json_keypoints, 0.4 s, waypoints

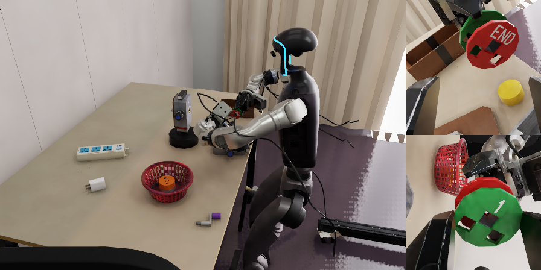R 225 -48 149, 7 98 -16, 0 16 99, 39. L 247 8 144, -23 -96 -16, -85 28 -44, 56. Camera -97 1120 756, 32 -80 -51, -93 -37 0
{"right": {"points": [216.5, -165.9, 168.7, 224.7, -52.5, 120.4, 224.9, -43.0, 178.2]}, "left": {"points": [274.9, 123.4, 163.6, 214.3, 19.1, 127.5, 279.2, -2.4, 160.7]}}

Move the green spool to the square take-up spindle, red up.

{"right": {"points": [209.6, -170.5, 139.9, 230.1, -51.9, 135.9, 230.3, -53.0, 155.8]}, "left": {"points": [274.8, 123.6, 165.0, 214.7, 19.0, 129.8, 278.8, -2.0, 162.8]}}
